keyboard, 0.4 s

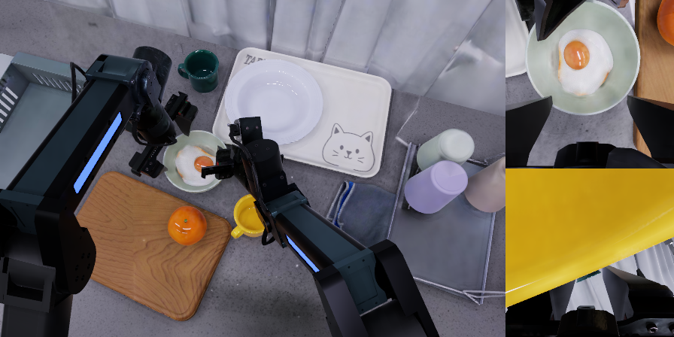R -47 713 313, -46 55 69, -88 -38 -29, 31. L -148 679 297, 13 99 0, -47 6 -88, 80. Camera 778, 1 93 36, 100 -1 0

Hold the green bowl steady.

R> a1 f7 w1 x1 L> d10 f3 w3
